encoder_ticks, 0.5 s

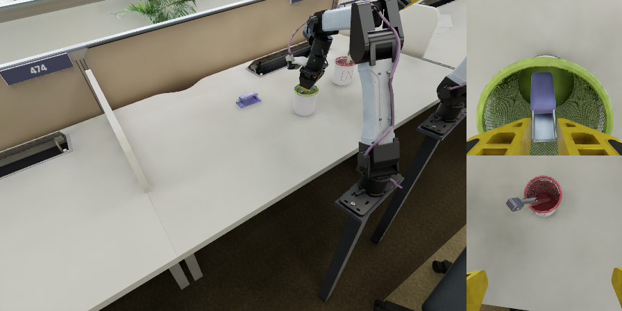R joints -12 78 98 -82 -7 -12, 283 -269 315, 47 2 -88, 3 -100 0, 93. L joints -29 120 101 -64 -8 -43, 388 39 105, 18 6 -98, 26 -97 -1, 17. Camera -149 774 612, 60 -41 -69, -63 -77 -9
1912,2936,3161,1112,1973,1912,93,1720,3409,3202,1314,1959,1555,17

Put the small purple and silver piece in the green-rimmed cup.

1912,2936,3161,1112,1973,1912,94,1719,3406,3192,1323,1953,1554,0
